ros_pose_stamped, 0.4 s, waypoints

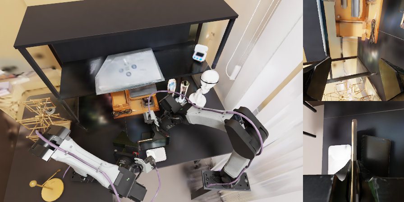R 163 33 83, -35 74 -57, 94 24 -26, 8. L 103 148 188, 94 -21 -28, -30 -8 -95, 86. Camera -163 26 874, 57 3 -82, 4 -100 0
right_pose: {position: {x: 0.1628, y: 0.0327, z: 0.0830}, orientation: {x: -0.590, y: -0.662, z: -0.183, w: 0.424}}
right_gripper: {position: 0.0082}
left_pose: {position: {x: 0.1032, y: 0.1479, z: 0.1884}, orientation: {x: -0.545, y: 0.585, z: -0.494, w: 0.342}}
left_gripper: {position: 0.0860}

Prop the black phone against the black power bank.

right_pose: {position: {x: 0.1686, y: 0.0363, z: 0.0708}, orientation: {x: -0.608, y: -0.629, z: -0.121, w: 0.470}}
right_gripper: {position: 0.0000}
left_pose: {position: {x: 0.1032, y: 0.1479, z: 0.1884}, orientation: {x: -0.544, y: 0.586, z: -0.494, w: 0.342}}
left_gripper: {position: 0.0870}
